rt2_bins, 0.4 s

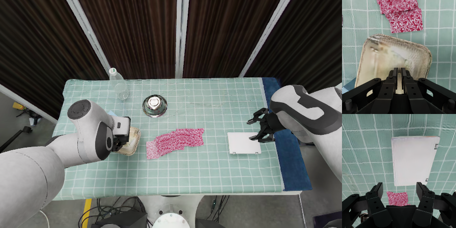R 505 -288 132, -5 42 -90, -99 -11 0, 60. L 401 258 101, 1 -13 -99, -99 -13 1, 7. Camera 212 16 896, 39 6 -92, 12 -99 -1

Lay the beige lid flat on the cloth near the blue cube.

0 128 128 128 128 128 128 76 107 156 115 128 128 126 255
